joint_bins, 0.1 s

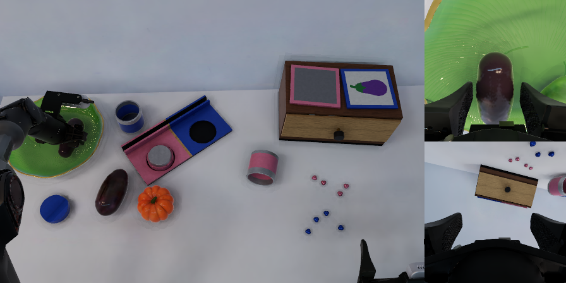R joints -2 1 2 -4 19 -8, 176 -311 163, 96 -7 -28, 0 98 -22, 100. L joints 13 128 -91 -16 41 33, 491 369 30, 32 -8 -94, 19 98 -1, 57. Camera 3 2 855, 49 1 -87, -1 -100 -2

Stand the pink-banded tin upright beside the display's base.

128 128 128 128 128 128 255 128 128 128 128 128 128 148
